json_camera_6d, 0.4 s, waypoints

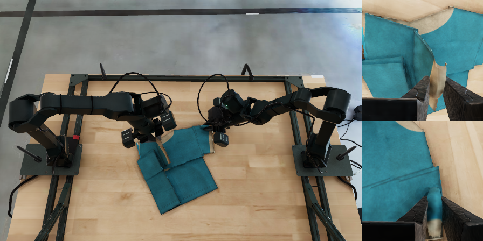R 98 26 1121, -72 28 63, 4 -90 44, 12. L -83 64 994, 34 46 82, 90 -40 -15, 13. Camera 1051, 2 -42 -91
{"right": {"position": [0.098, 0.026, 1.121], "rotation": [-0.691, -0.341, -0.637, 0.038, -0.897, 0.440], "gripper": 0.012}, "left": {"position": [-0.083, 0.064, 0.994], "rotation": [-0.263, -0.790, 0.553, 0.904, -0.403, -0.146], "gripper": 0.013}}

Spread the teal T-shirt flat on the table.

{"right": {"position": [0.128, 0.023, 1.068], "rotation": [-0.630, -0.360, -0.688, 0.016, -0.892, 0.452], "gripper": 0.000}, "left": {"position": [-0.145, 0.087, 0.963], "rotation": [-0.087, -0.942, 0.325, 0.776, -0.269, -0.570], "gripper": 0.000}}
